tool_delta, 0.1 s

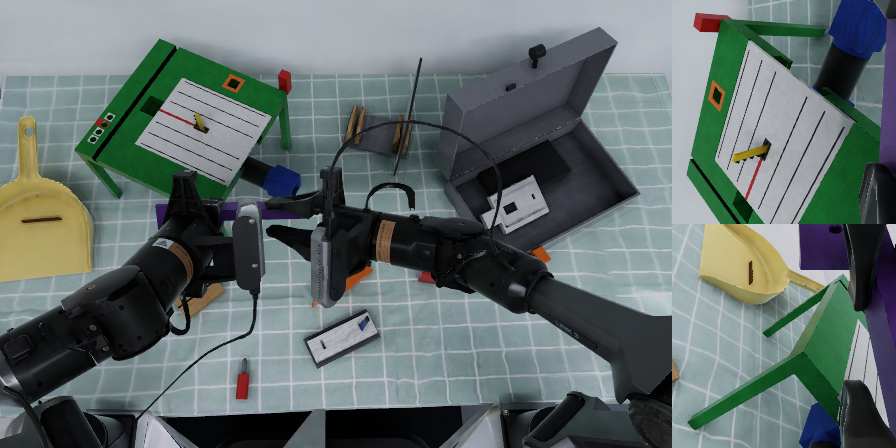R -53 612 252, -91 29 29, -1 -71 70, 30. L -130 606 256, 15 69 71, 0 72 -70, 14. Camera 847, 3 93 37, 100 -3 0

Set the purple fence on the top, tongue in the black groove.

R502507512498501498501 L500500500500500500486
